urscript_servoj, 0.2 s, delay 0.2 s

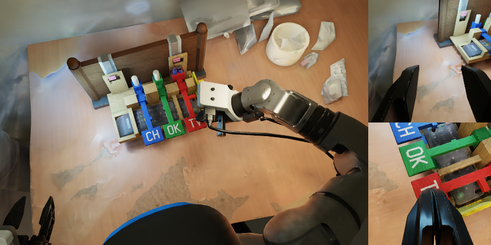R joints -35 -72 28 -13 49 32 41, 280 -136 106, 30 64 -71, 90 -44 -2, 0. L joints 45 57 47 -46 -67 19 -11, 225 211 182, 87 -38 -30, -40 -92 0, 43. Camera 90 -14 687, 32 -14 -94, -40 -92 0
servoj([-0.6181, -1.2652, 0.4902, -0.2229, 0.8550, 0.5558, 0.7188]) # right
rq_move(255) # right
servoj([0.7829, 0.9871, 0.8222, -0.8039, -1.1703, 0.3364, -0.2005]) # left
rq_move(120) # left

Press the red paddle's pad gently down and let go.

servoj([-0.6201, -1.2645, 0.4908, -0.2227, 0.8531, 0.5573, 0.7188]) # right
servoj([0.8896, 0.9067, 0.9164, -0.7064, -1.1212, 0.3045, -0.4192]) # left
rq_move(118) # left
